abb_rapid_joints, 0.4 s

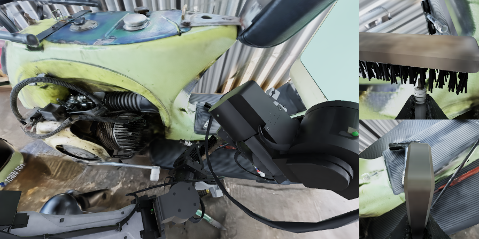R joints 50 80 76 -56 36 78, 286 -124 235, 70 -8 -71, -47 -80 -37, 11. L joints -69 100 37 53 -53 110, 271 -22 157, 95 -28 -12, 3 48 -88, 11. Camera 70 16 553, 61 1 -79, 1 -100 0
T_ROB_R: MoveAbsJ [49.7,80.1,75.7,-56.2,35.5,77.8], vmax, fine, tool0;
T_ROB_R: g_MoveTo 11.0;
T_ROB_L: MoveAbsJ [-68.8,100.4,37.2,53.2,-52.5,110.2], vmax, fine, tool0;
T_ROB_L: g_MoveTo 11.3;

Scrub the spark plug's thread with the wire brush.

T_ROB_R: MoveAbsJ [49.7,80.0,75.6,-55.6,35.7,78.0], vmax, fine, tool0;
T_ROB_R: g_MoveTo 0.0;
T_ROB_L: MoveAbsJ [-68.6,100.2,35.2,50.9,-53.0,109.4], vmax, fine, tool0;
T_ROB_L: g_MoveTo 0.0;
